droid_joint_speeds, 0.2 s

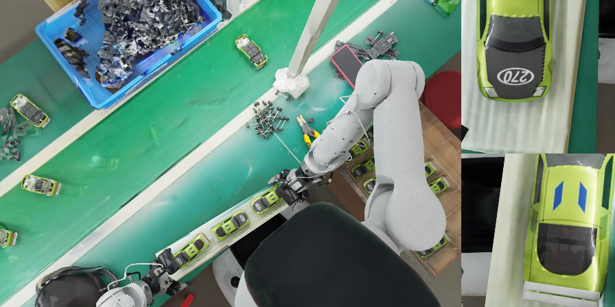R joints -164 52 94 -116 -34 4 -28, 159 -141 21, -8 75 -65, 99 -1 -13, 115. L joints 10 -12 36 -103 64 -37 15, 202 266 35, -10 -66 -74, -99 -2 15, 113. Camera 244 13 1168, 12 -10 -99, -64 -77 0

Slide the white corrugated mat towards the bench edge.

[-0.01, 0.01, 0.01, 0.00, 0.02, -0.02, 0.01, 0.07, -0.09, 0.01, -0.05, -0.30, -0.14, 0.18, -0.58, 0.07]
